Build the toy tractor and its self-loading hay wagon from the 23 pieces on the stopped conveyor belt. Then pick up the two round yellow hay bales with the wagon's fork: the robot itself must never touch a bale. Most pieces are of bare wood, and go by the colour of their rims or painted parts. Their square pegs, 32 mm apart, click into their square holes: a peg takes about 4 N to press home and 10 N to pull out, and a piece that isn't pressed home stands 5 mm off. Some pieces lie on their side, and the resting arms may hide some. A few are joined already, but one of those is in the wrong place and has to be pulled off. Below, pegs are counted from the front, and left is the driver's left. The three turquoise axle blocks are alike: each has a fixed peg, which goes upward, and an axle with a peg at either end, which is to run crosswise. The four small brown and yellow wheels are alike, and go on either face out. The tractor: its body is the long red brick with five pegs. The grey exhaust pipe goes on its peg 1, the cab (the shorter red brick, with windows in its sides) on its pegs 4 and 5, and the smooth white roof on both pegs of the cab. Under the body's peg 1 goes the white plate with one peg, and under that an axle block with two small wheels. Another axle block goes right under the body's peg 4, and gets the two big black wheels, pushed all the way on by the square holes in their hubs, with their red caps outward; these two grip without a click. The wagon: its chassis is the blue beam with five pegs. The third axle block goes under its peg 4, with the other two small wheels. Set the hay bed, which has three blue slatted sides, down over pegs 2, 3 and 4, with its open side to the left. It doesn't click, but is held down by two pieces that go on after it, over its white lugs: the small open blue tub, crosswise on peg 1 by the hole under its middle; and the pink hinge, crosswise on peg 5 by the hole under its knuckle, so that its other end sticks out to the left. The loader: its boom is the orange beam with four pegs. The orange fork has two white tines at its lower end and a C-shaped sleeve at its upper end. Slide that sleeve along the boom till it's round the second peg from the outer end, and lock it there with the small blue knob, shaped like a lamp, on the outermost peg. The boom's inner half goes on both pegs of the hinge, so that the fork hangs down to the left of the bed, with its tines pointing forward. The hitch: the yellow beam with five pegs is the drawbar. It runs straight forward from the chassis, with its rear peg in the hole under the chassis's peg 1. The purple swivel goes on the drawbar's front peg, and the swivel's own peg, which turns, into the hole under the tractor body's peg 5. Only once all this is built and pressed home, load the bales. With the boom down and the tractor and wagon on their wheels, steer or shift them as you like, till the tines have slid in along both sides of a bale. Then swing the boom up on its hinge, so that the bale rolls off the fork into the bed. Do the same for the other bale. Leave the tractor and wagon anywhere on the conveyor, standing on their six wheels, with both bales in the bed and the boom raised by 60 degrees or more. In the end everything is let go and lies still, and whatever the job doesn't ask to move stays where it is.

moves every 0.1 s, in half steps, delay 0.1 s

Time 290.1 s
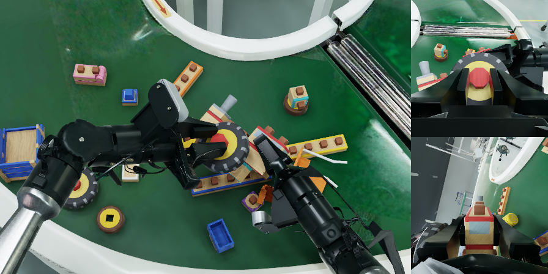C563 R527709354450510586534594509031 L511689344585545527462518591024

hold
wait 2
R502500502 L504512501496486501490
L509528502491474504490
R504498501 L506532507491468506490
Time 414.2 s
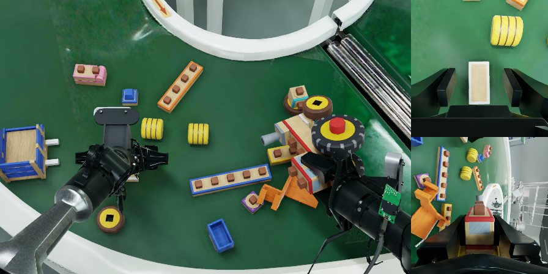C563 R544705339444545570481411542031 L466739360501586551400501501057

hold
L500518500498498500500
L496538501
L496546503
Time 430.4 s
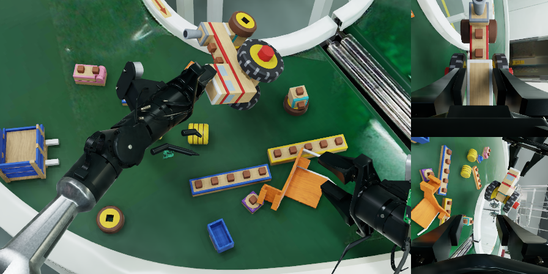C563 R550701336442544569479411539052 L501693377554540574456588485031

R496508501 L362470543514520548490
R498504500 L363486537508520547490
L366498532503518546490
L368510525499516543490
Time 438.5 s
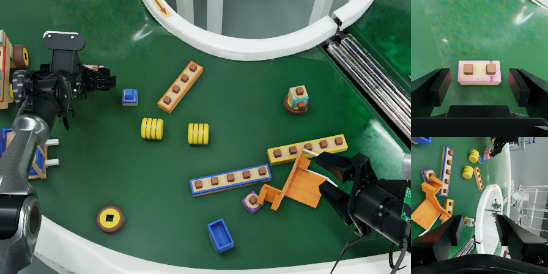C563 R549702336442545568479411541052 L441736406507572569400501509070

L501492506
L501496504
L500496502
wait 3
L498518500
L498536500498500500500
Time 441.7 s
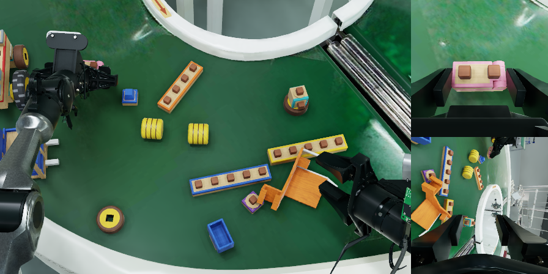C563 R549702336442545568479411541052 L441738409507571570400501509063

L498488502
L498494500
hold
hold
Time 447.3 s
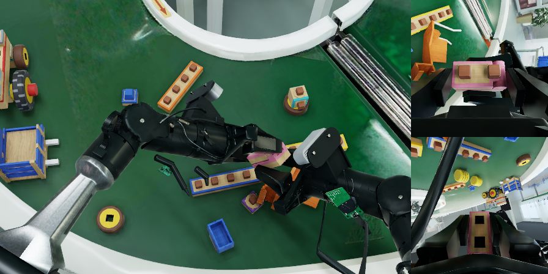C563 R527706341426549547437476426031 L530699342586550507450585518063

R501498504
R500498502
hold
L500502498500500502514
L500502498498500502509
L500502498498500500507
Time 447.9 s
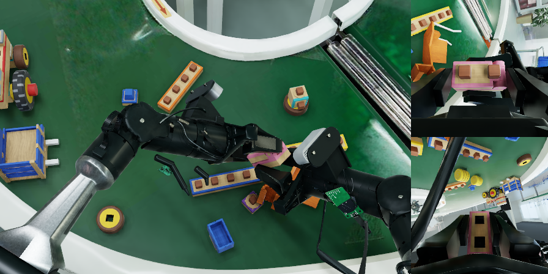C563 R527705341426549547437478425031 L530699342586550507450585518067

hold
L496500503
L496500503
L496500503
L496500503
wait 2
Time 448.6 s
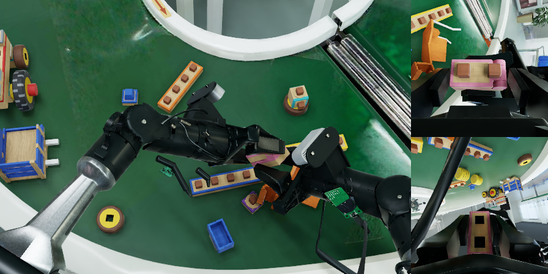C563 R527705342426548547437478425031 L530699342586550507450585518070

L479488498
L459478498
R500502498502498498490 L445478509507500507500
R499502496503496493490 L443486522513502514500
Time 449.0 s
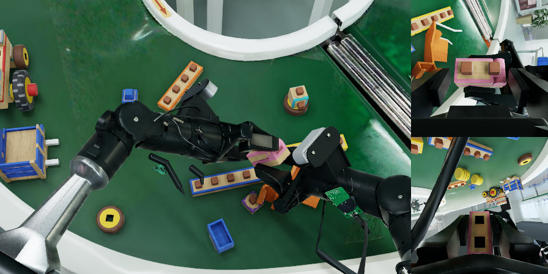C563 R527705342426548548437478426031 L527697343586550508450585517070

R500504492509490486490 L438514556526502527500
R501506487514484481490 L434534585534500538500
R501504484523476473490 L425560610538498545494
R500504482526470468490 L417578623538496547494
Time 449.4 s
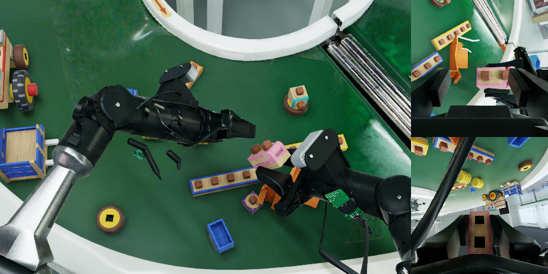C563 R528707341428551546439484422031 L516698351579560514439574529069

R502504479530466465490 L411586624537496550492
R504506479531464463490 L407588625537498550495
R506508480531464463490 L407586625537500550495
R509510482531464461490 L407586623537502552500
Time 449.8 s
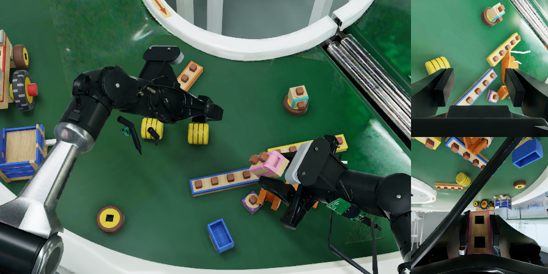C563 R529708338429557542453505412031 L502713369561576524423550540061

R511510483529466463490 L413580614537504552500
R511510483527468464490 L420574606537508552500
R509510486524470468490 L439554588534510546500
R508510488521472471490 L453538577533510540500
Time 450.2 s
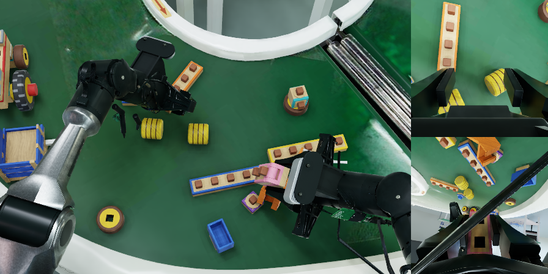C563 R531709335433564538472525407031 L489730384541585532416522549059

R509510492518476476490 L467514560529508531500
R507508493516480478490 L481498547525508523500
R504506497511486485490 L491484535521506514500
R500502500508492490490 L494476528520502510500
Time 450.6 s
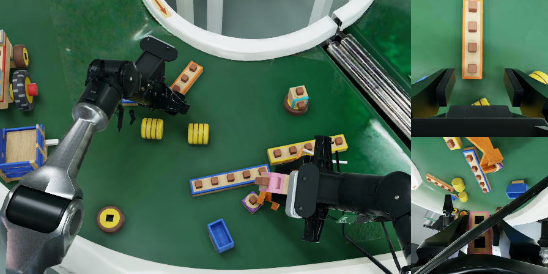C563 R532711333436569535487535407031 L485737390531588535416508554059

R498500502505496495490 L495472526520502506500
L495472524518500507500
L494474522516500507500
L494474522516500507500
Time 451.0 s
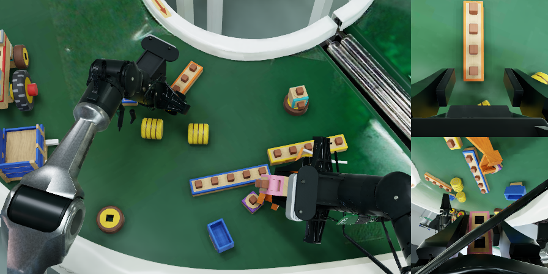C563 R532711333437570534490536407031 L485737391530588536417506555059

L496474519515500503500
L497478515511498502500
L498484509506500501500
L498492502
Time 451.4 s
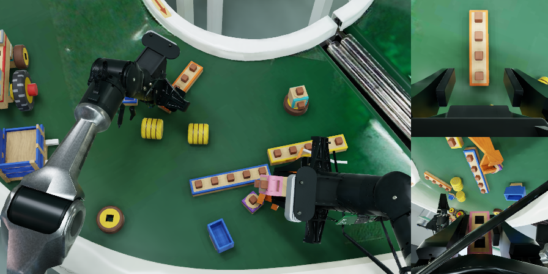C563 R532711333437570534491537408031 L484735393528587541417501556059

L500496500
hold
hold
hold
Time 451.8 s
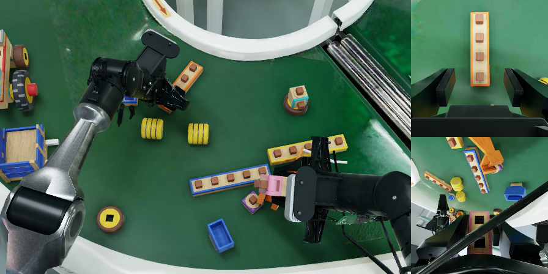C563 R532711333437570534491537408031 L484735393528586542417500555059

hold
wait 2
L510512508
L518526519502500500500
L517548515
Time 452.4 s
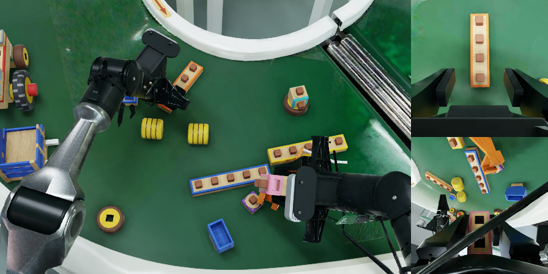C563 R532711333437570535491538408031 L485734394529586542417500556059

L512568508496500501500
L507568503
L504562501
L500544502
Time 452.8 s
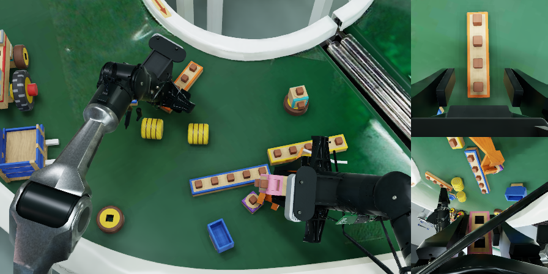C563 R532711333437570535491538408031 L486742396528586543417499556059

L497528507500498498500
L496520503
L496516501
L496516499496498499460
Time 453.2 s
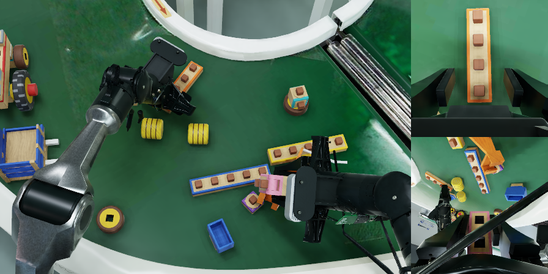C563 R532711333437570535491538408031 L487745397528586543417499556059

L496514499496498499460
L496514499496498499460
L496512499496498499470
L496512499496498499470
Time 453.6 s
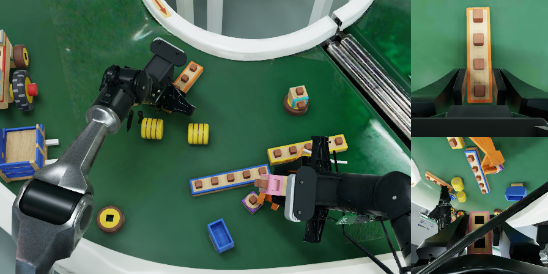C563 R532711333437570535491538408031 L487745397528586543417499556031

L496510499496498501470
L503488495498500500490
L507466494
L505456495
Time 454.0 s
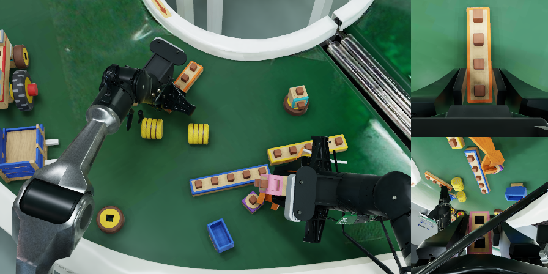C563 R532711333437570535491538408031 L487745397529586543417500556031

L504448497
L498458498
L493470497
L493476497
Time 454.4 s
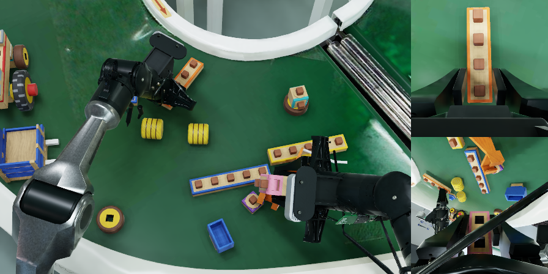C563 R532711333437570535491538408031 L487741397529587541417501556031

L494476499
L496476499
L496478499
L498478498
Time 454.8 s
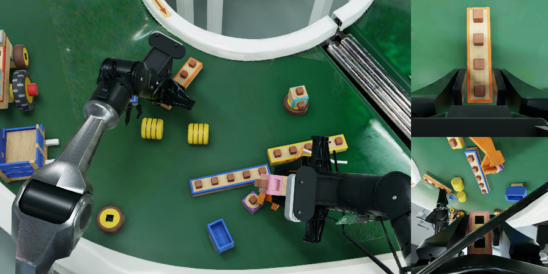C563 R532711333437570535491538408031 L486741397529587541417501555031

L498478498
L498482498
L498488498
L498496498
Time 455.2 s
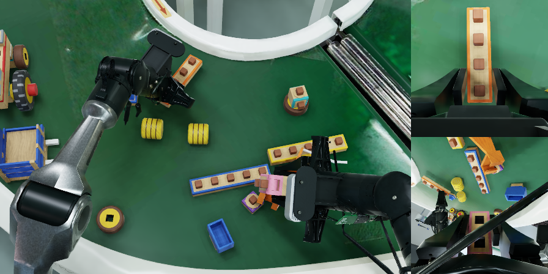C563 R532711333437570535491538408031 L486738397529586542417500556031

hold
hold
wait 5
R500502500 L507486486494492491490
R498504500 L513470475488484482490
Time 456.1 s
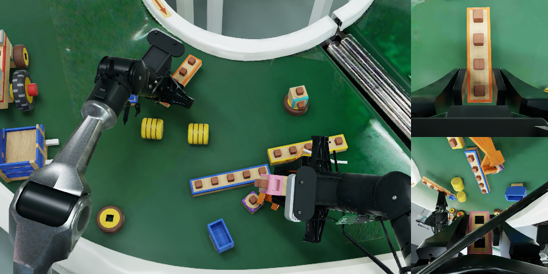C563 R532711333437570535491538408031 L486738396528586542417500556031

R496506503 L524454456482472471490
R496508503498498500490 L531444444478466464490
R496508503 L540442435473464459490
R496506503 L546442427469464457490
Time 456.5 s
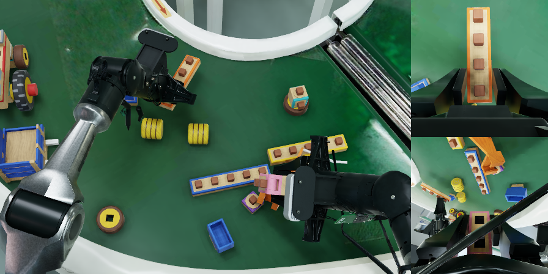C563 R532712334438570534491537408031 L488730390534585540411515542031

R494504501496498501490 L549448420462462455490
R494504499 L550452418460462455490
R494504499 L550460416456462456490
R495506497 L550466416454464456490
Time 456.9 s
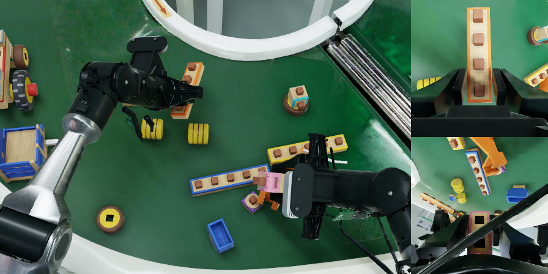C563 R531712335437570534492537408031 L493719379544583535410540518031

R493506497 L550472416452464457490
R493504497 L550476418450466457490
R493504497 L551480420448466458490
R496504499496498501490 L551486420446468458490
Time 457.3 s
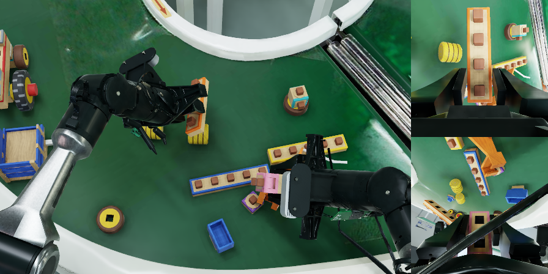C563 R531713335437571533492536407031 L499712366555579529421560489031

R496504501 L549490422442468459490
R494504501 L548494425441468461490
R495504497 L546498427439468462490
R495504497 L547502429437470464490
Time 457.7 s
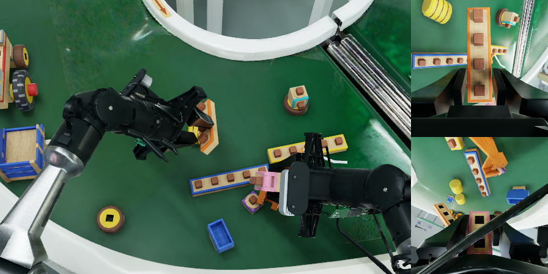C563 R530714336437571532493536407031 L504708355565573522439567459031

R495504497496498501490 L546506435437470464490
R493504497 L545510440438470466490
R493504497 L542512446438470468490
R493504495 L539514453439470470490
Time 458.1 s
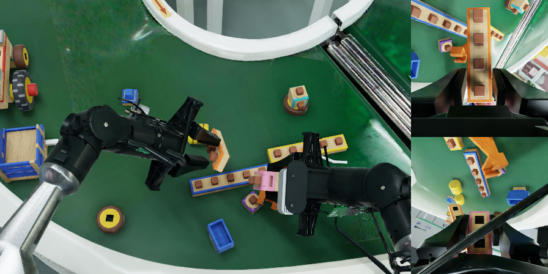C563 R530715336437571532493535407031 L508707345573567516459561432031

R495504495496498501490 L535516462443472473490
R495502497 L534518466446474476490
R495502497 L531518471451480480490
R495502495 L529518474455482481490
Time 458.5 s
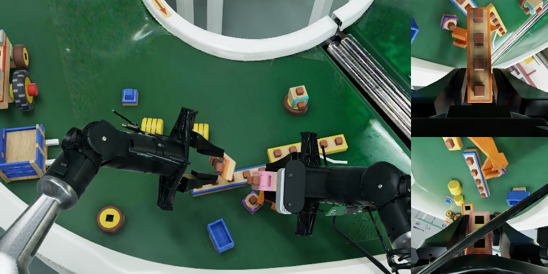C563 R529716336437571531493535407031 L510708340577562514477547415031

R495502495 L525516481466490485490
R497500495 L521514485475494487490
R497498495 L520512490480498490490
R497498495 L520512490480500492490
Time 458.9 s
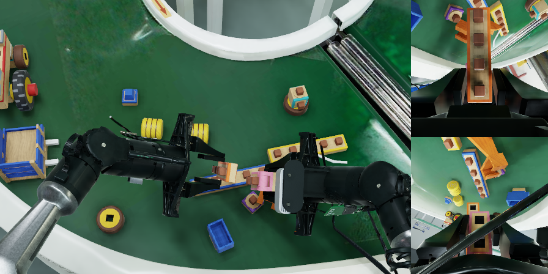C563 R529717336437572531494534406031 L511709338579560514485540410031

R497498495 L520512490482502491490
R497498496 L520512490482502491490
R499498496 L519512492484502493490
R499498496 L512510491487502497490
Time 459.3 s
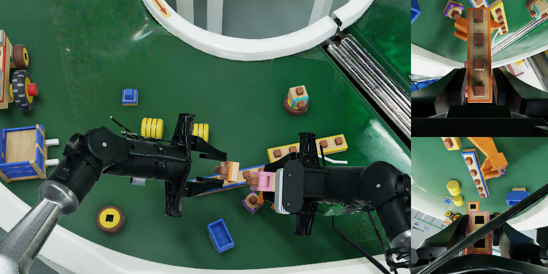C563 R529717336437572530494534406031 L512709338580558513488538408031

R499498496 L506506491491504498490
L503500493
L501498496
hold
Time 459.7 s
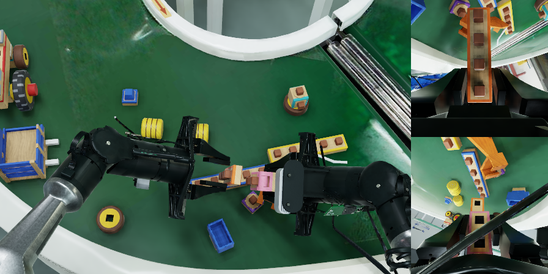C563 R529717336437572530494534406031 L514710337581558509487533406031

L500496502
hold
hold
hold
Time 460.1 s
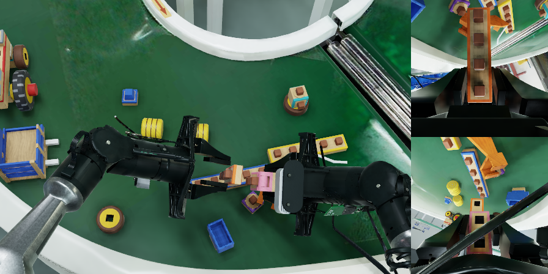C563 R529717336437572530494534406031 L514710337581558509487533407031

hold
L508504500502502502490
L520506500502506502490
L524506497502506502490
R498500500 L522504496
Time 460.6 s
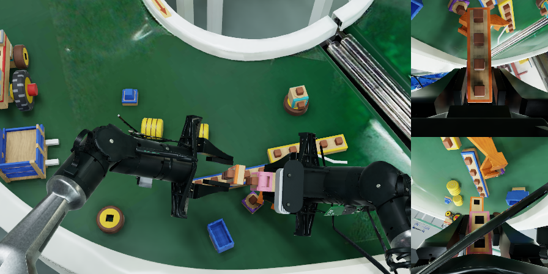C563 R529717336437572530494534406031 L515710337581558508485533407031

L515500493
L511498492
R498500502 L509494484500502500490
R499500504 L511492473
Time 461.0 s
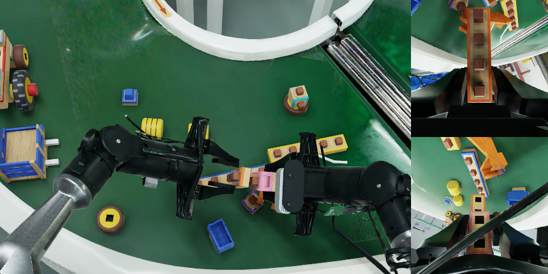C563 R529717336437572530493534406031 L517711336581558506484533407031

R499494506502502502490 L512498467498504502490
R500490512503504504490 L512504459498508502490
R498494511 L513500463498508500490
R496496509 L514496467498508500490
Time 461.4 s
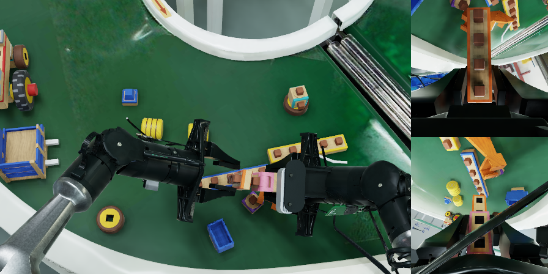C563 R529717336437572530494533406031 L518710335581558507484533407031

R492502502500500500490 L514486479500504498490
R488510492498496498490 L514474489501502496490
R489506496 L517480482
R490502502500500500490 L518486476502504498490
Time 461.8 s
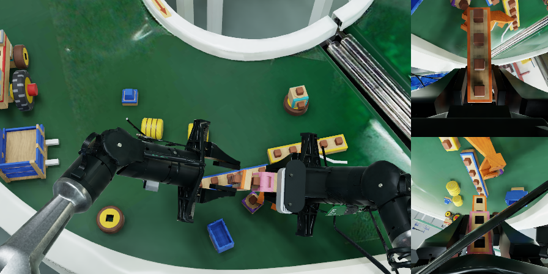C563 R530717336437572530493533406031 L518710335581558507484533407031

R486496501502498502490 L517494474501498504490
R484494501503500504490 L516502476502490508490
R460488486501492506490 L528502468501490506490
R435484471500486510490 L539500461
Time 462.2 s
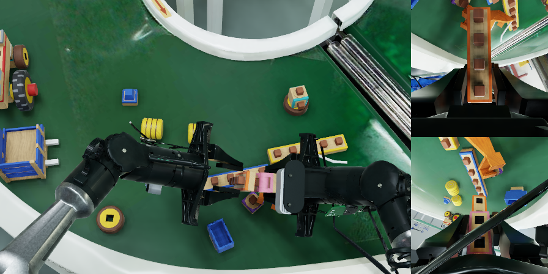C563 R529716336437572529494533406031 L519710334579560510487533407031

R416480460499482513490 L546500456498502502490
R404474452497480515490 L552498446496506501490
R393470445497476517490 L556496435496510501490
R397470448497476517490 L555496438497514496490
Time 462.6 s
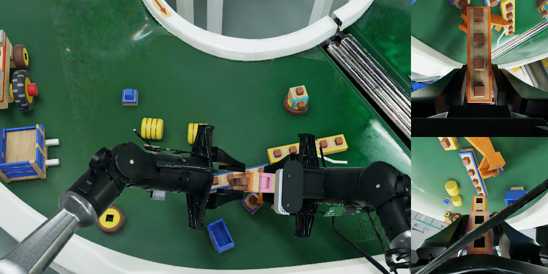C563 R529717336437572529494533406031 L520710334577562516492533406031

R402472451499478515490 L553496440497518495490
R425478464499484513490 L542498455497516496490
R444482475500488510490 L532498467499512496490
R456486483500490508490 L525498474500510498490
R465488487501492506490 L521498481502508498490
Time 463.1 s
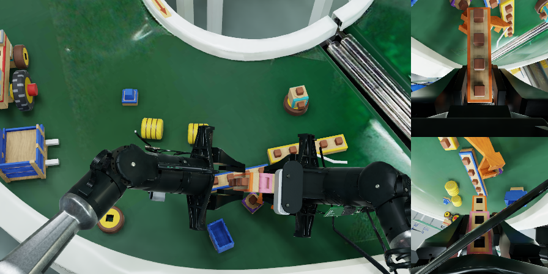C563 R529717336437572529494533406031 L520710334576563516493534406031

R465488487501492506490 L521498481500506498490
R472490492501494506490 L516498487
R480492494501496504490 L512498489502504500490
R485494497 L509500492
R490494500501498504490 L505500497
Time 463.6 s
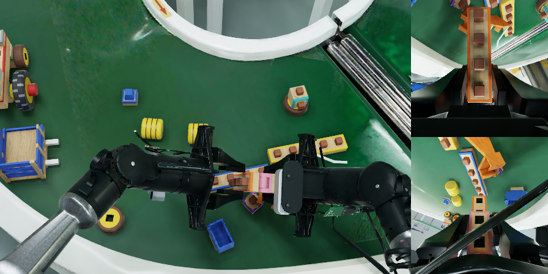C563 R529717336437572529494533406031 L520710334576562516492534406031

R494494501 L504500499504502499490
R499496504502500502490 L500500502
R503498505 L497500505504500501490
R503500505502502500490 L495500505
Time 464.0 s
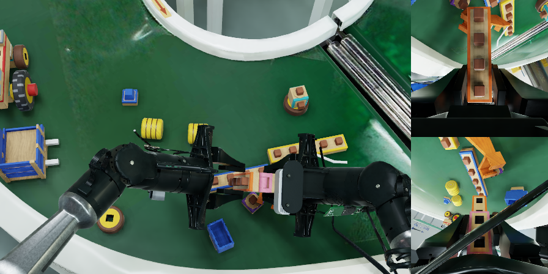C563 R529717336437572529494533406031 L520710334577562516492534406031

R503500505 L497500505
R503500505 L497502505
L497502505
L497502505
L497502505
L497502505
L497502505
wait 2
R502500502500500500522
R502500502500500500522
R502500502500500500517
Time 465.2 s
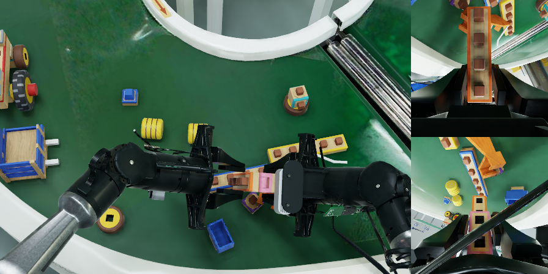C563 R529717336437572530493533406042 L520710334577562516491535407031

hold
hold
hold
hold
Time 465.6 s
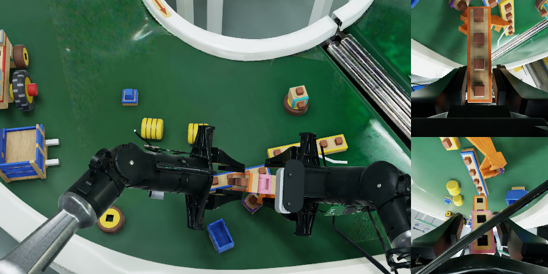C563 R529716336437572530493533406051 L520710334577562516490536407031

hold
hold
hold
hold
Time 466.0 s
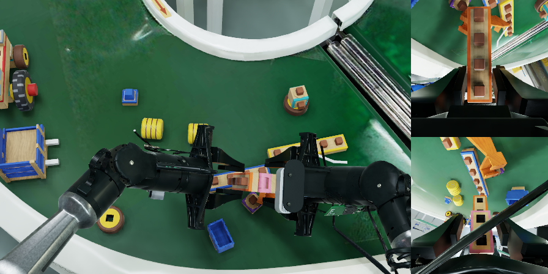C563 R529716336437572530493533406051 L520710334577562516491535407031

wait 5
R515484493
R530466486
R531470481492506500500
R526478478485512499500
R512504481471524498500 L491502508511502506490
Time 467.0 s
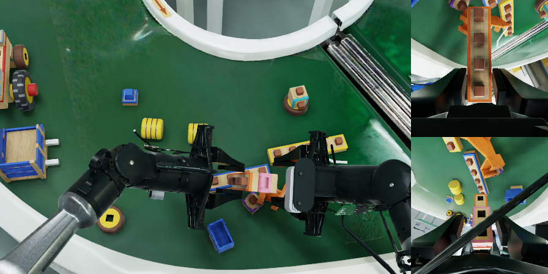C563 R533713335437572530492532406051 L520710334577562516491535407031

R505524483462534496500 L483506518524504509490
R501536485456544495500 L475510528538508515490
R499542486454548493500 L470510535547512519490
R501546487455554491505 L466510542554514524490
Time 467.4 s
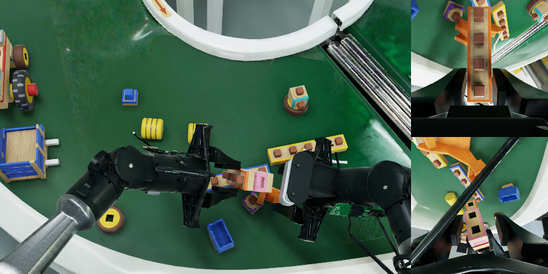C563 R533715332444579526475513404051 L517712336574564521487545412031

R504546489457556489505 L461512547557516527490
R506544491461558488505 L457510550559516529490
R507542494465560487500 L456508552560518533490
R510540498470564486505 L454506552562518534490
